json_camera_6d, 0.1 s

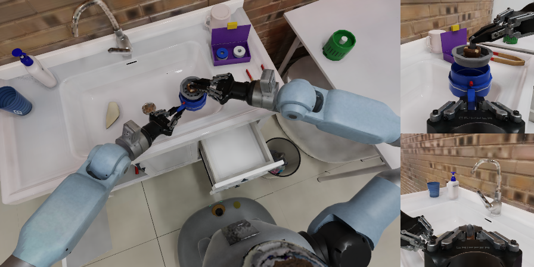R -20 -151 686, -90 -22 37, 34 -90 28, 13. L -63 -84 760, 58 -53 62, 77 61 -19, 14. Camera 1339, 0 -30 -95
{"right": {"position": [-0.020, -0.151, 0.686], "rotation": [-0.271, -0.381, -0.884, 0.337, -0.898, 0.284], "gripper": 0.013}, "left": {"position": [-0.063, -0.084, 0.760], "rotation": [0.274, -0.589, -0.761, 0.769, 0.608, -0.194], "gripper": 0.014}}

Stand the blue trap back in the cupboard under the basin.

{"right": {"position": [-0.021, -0.146, 0.701], "rotation": [-0.277, -0.378, -0.883, 0.337, -0.899, 0.279], "gripper": 0.000}, "left": {"position": [-0.063, -0.084, 0.760], "rotation": [0.274, -0.589, -0.761, 0.770, 0.608, -0.194], "gripper": 0.000}}
